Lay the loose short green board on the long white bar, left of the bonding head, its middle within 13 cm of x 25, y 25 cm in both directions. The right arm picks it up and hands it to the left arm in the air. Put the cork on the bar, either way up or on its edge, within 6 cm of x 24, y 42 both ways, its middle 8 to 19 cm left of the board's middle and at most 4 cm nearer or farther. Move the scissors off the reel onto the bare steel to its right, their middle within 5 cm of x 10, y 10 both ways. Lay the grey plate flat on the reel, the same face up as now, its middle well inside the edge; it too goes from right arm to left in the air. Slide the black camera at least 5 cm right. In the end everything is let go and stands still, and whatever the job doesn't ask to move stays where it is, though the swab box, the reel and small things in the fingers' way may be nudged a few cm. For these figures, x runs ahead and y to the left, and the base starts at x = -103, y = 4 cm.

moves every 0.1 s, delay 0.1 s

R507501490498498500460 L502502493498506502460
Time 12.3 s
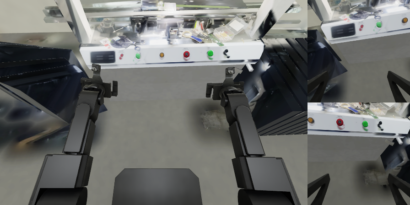C559 R577628353511553584599486495099e580605234 L440626354494551586599513499099e431605236

R514504479495496500460 L508501487497512504460
R529503462493493499471 L507502475494519508471
R540503451491492499491 L511503467492524510492
R545502446490491498500 L511501464493527512500
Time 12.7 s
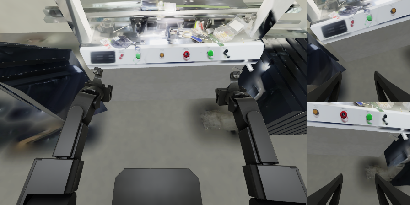C559 R581631344503560580599489505055e587603227 L443628348507557582596518479055e424603233

R543500447490490498500 L513501464493528511500
R543500447490490498500 L513501464492528511500
R543501446489490498500 L513502464492528511500
R542503446489490498500 L514503464492528511500
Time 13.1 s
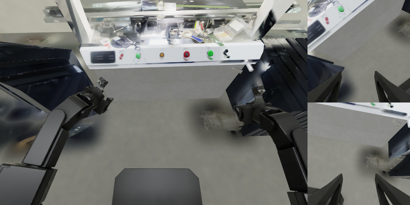C559 R596632323491571570597492521055e605593212 L447629334527569567577526442055e407595230

R542503447489490498500 L514504463492528511500
R540504448489490498500 L514502465492528511500
R541506449488491498500 L513499467493528511500
R537509456489494498500 L513496471494528510500
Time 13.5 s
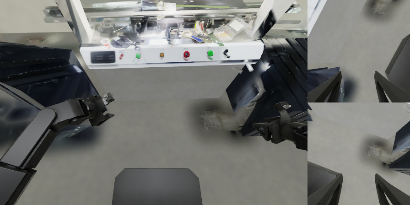C559 R609632303481580557593495537055e619578200 L452633318538582543545525414055e396586232

R533508463491496498500 L514498468493528510500
R523506473493497500500 L513500468493528510500
R520505478494498499500 L513500468492528510500
R513504487497499499500 L512501469493527510500
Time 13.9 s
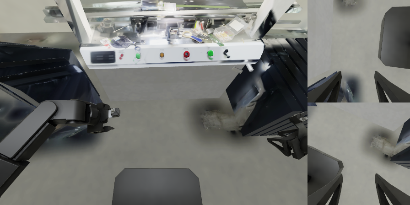C559 R618633291478585548590498544055e626567196 L457634304538591517505516401055e391581240

R508503492 L512501471494527509500
R505503495 L510500474494522507500
R506503496 L508500481496518507500
R506503496 L506500486497514505500
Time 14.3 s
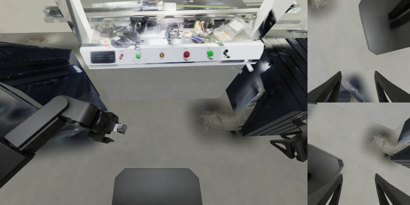C559 R620634290478585547589498545055e627566195 L461635293529596496472504404055e391578249

R506503496 L507500488498512503500e499490521
R504503496 L505499494499507502500e498491515
R502502498 L499498499500504502500
L499498501
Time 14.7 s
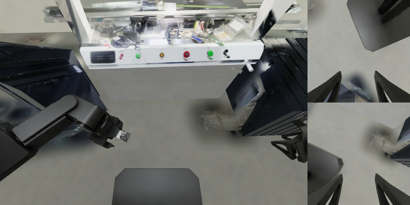C559 R621634289478586546589498545055e627565195 L463636289524597489460499408055e392576255

L499498501
L499498501
L500498501
hold
hold
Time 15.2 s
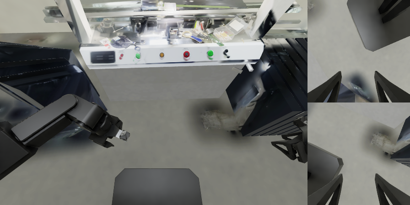C559 R621634289478586546589498545055e627565195 L462635289523597489460499408055e392575255

B505500499
B510500499
B515500500
B519500500
B521500500
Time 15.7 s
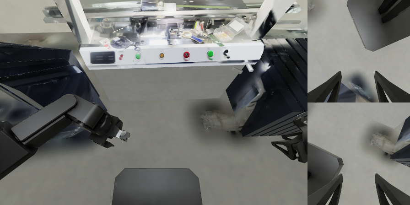C560 R621633286479586546590498545055e627564192 L463634287523597489460499409055e392574253

B521500500
B521500500
B521500500
B521500500
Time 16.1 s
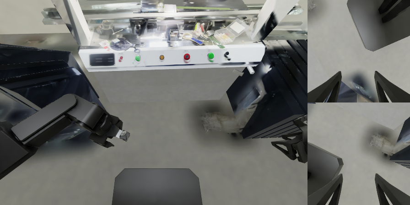C560 R623635287479586546590498544055e628566193 L464636288523597489459500409055e393576255

B521500500
B521500500
B521500500
B521500500
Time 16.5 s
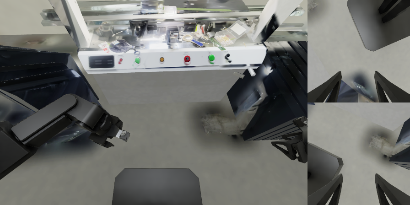C560 R627636285478586546589498545055e633567192 L469636286523597489460500408055e398577252

B521500500
B521500500
B521500500
B521500500
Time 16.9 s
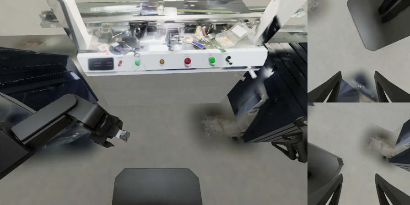C560 R627633286479586546590498544055e632563193 L468633288523597489459500409055e397573255

B521500500
B521500500
B521500500
B520500500
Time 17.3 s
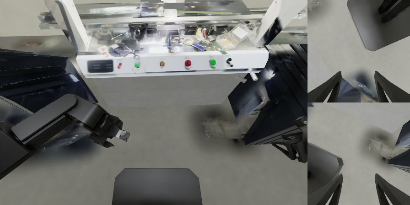C561 R626640285479586546590498544055e631571192 L467641287523597489459500409055e396581254

B520500500
B520500500
B521500500
B521500500
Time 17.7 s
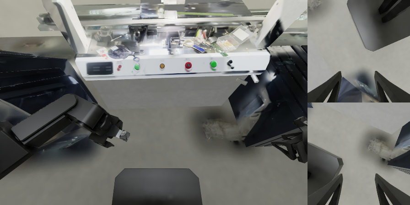C560 R626638289479586546590498544055e632569195 L468639290523597489459500409055e397579257

B521500500
B521500500
B521500500
B521500500
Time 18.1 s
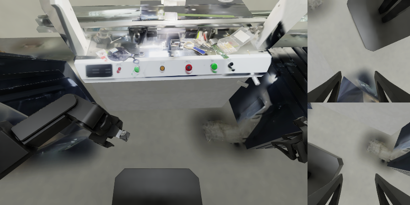C560 R622637285479586546590498544055e627568192 L463637287523597489459500409055e392578254

B521500500
B521500500
B521500500
B521500500
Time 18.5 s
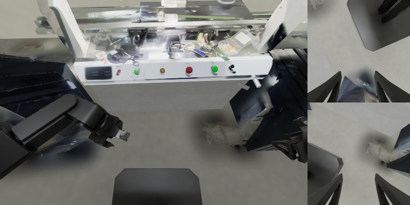C560 R618634286479586546590498544055e624565192 L460635287523597489459500409055e389575254

B521500500
B521500500
B521500500
B521500500
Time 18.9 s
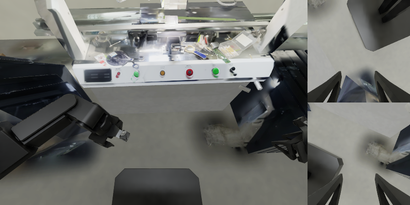C559 R621635289479586546590498544055e627566196 L463635290523597489459500409055e391576257

B520500500
B520500500
B520500500
B521500500
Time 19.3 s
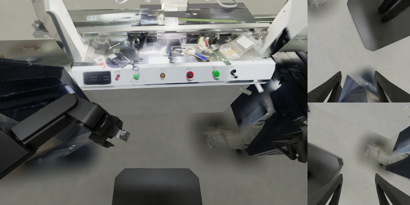C560 R620636287479586546590498544055e626567193 L462637289523597489459500409055e391577256

B521500500
B521500500
B521500500
B521500500
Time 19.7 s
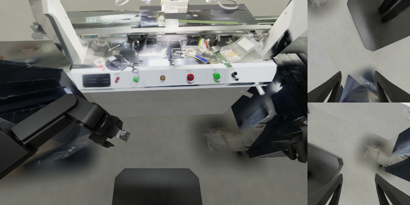C560 R620636286479586546590498544055e626567192 L462637287523597489459500409055e391577254

B521500500
B521500500
B521500500
B521500500
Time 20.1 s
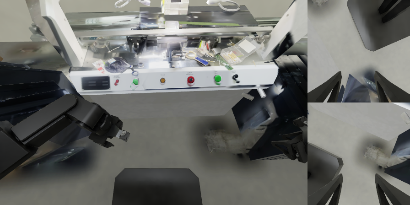C561 R623637284479586546590498543055e627568190 L464638287523597489458500409055e393578255

B521500500
B521500500
B521500500
B521500500
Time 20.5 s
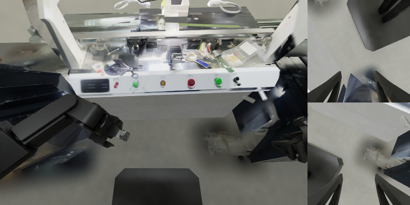C560 R619635292478586546589498545055e626566199 L461636292523597489460500408055e390576258

B521500500
B520500500
B520500500
B520500500
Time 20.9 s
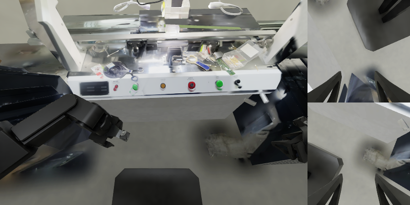C560 R627632285479586546590498544055e633563192 L469633287523597489459500409055e397573254

B521500500
B521500500
B521500500
B521500500
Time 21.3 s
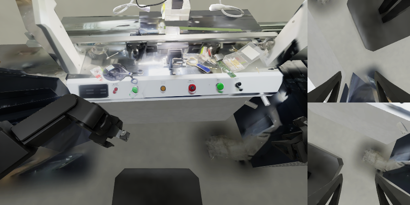C560 R624633286478586546589498545055e631564192 L466633286523597489460500408055e395574252

B521500500
B521500500
B521500500
B521500500
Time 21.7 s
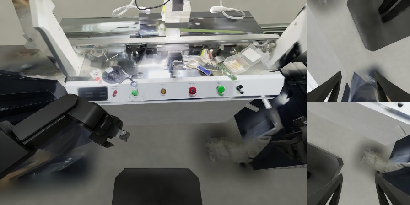C560 R623635288479586546590498544055e629566195 L465635290523597489459500409055e394576257

B521500500
B521500500
B521500500
B521500500
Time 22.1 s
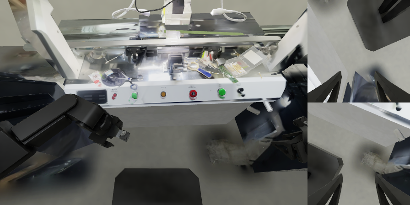C560 R619637287479586546590498545055e625567193 L460637287523597489460500409055e389578254

B521500500
B520500500
B520500500
B520500500
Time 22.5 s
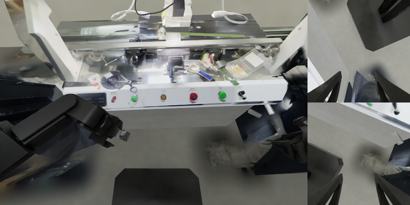C561 R622635283479586546590498543055e627566190 L464636287523597489458500409055e392576254

B521500500
B521500500
B521500500
B521500500
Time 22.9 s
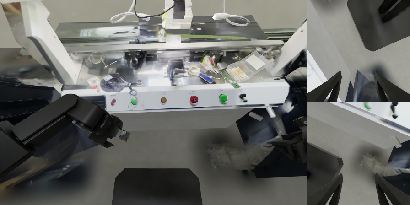C559 R624634289479586546590498545055e630565195 L465635290523597489460500409055e394575256

B521500500
B521500500
B521500500
B521500500
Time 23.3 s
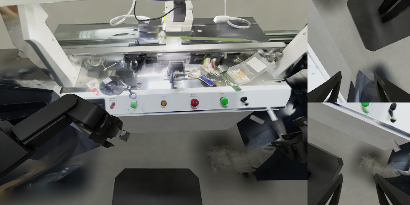C560 R622635287479586546590498545055e628565194 L464635288523597489460500409055e393575255

B521500500
B521500500
B521500500
B521500500
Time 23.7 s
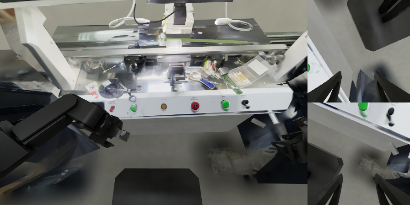C560 R623635288478586546589498545055e629565194 L465635288523597489460500408055e393575255

B521500500
B521500500
B520500500
B520500500
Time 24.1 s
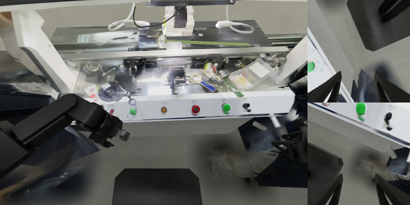C560 R619635286479586546590498544055e625566192 L461635287523597489459500409055e390576254

B520500500
B521500500
B521500500
B521500500
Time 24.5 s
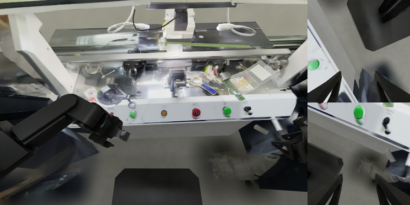C560 R622636287479586546590498544055e627567194 L463636289523597489459500409055e392577256

B521500500
B521500500
B521500500
B521500500
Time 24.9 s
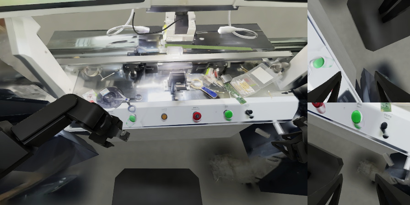C559 R622635289479586546590498544055e627565195 L463635291523597489459500409055e392575258

B521500500
B521500500
B521500500
B521500500
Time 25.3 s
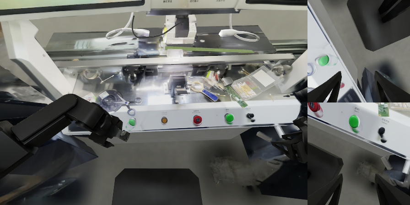C560 R622635285478586546589498545055e628566192 L463636286523597489460500408055e392576252

B521500500
B521500500
B521500500
B520500500
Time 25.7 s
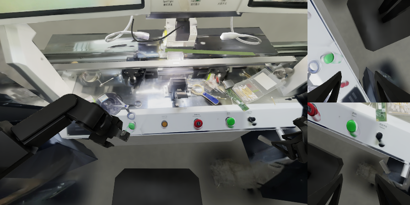C560 R626636286478586546589498545055e632567193 L468637287523597489460500408055e397577253

B520500500
B520500500
B521500500
B521500500
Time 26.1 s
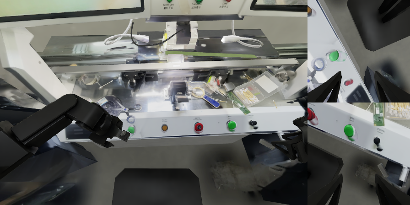C560 R620636284479586546590498543055e625567190 L461637287523597489458500409055e390577254

B521500500
B521500500
B521500500
B521500500
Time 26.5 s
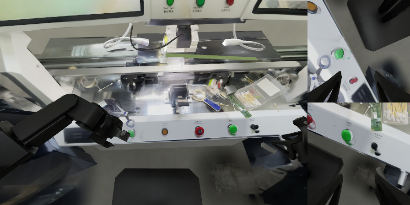C560 R618635287479586546590498544055e623566193 L460636289523597489459500409055e388576256

B521500500
B521500500
B521500500
B521500500
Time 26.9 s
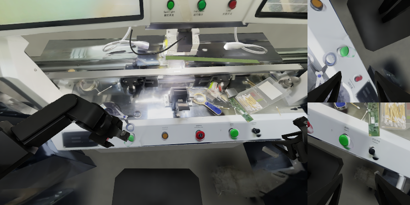C560 R618633287478586546589498546055e625564194 L460634286524597489461500408055e389574252

B521500500
B521500500
B521500500
B521500500
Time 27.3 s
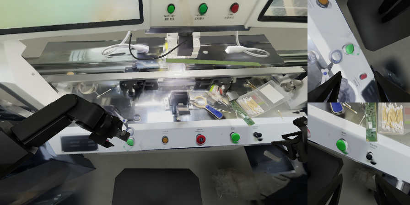C560 R624638285478586546589498545055e630569192 L465638286523597489460500408055e394579252

B520500500
B520500500
B520500500
B521500500
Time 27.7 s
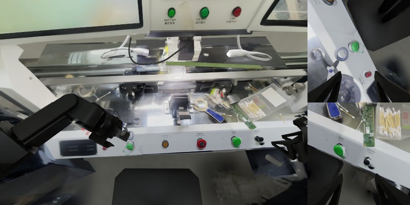C560 R620636288479586546590498544055e626566195 L462636289523597489459500409055e391576256

B521501500
B521500500
B521500500
B521500500
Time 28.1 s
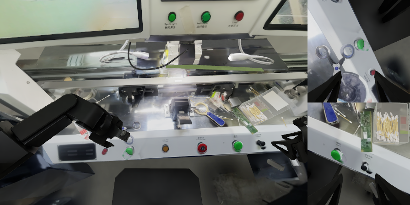C560 R624637288479586546590498544055e630568194 L465637289523597489459500409055e394578256

B521501500
B521501500
B521500500
B521500500
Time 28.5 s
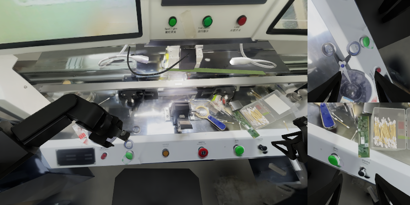C560 R621634288479586546590498544055e627565195 L463635289523597489459500409055e392575256

B521501500
B521501500
B521501500
B521501500
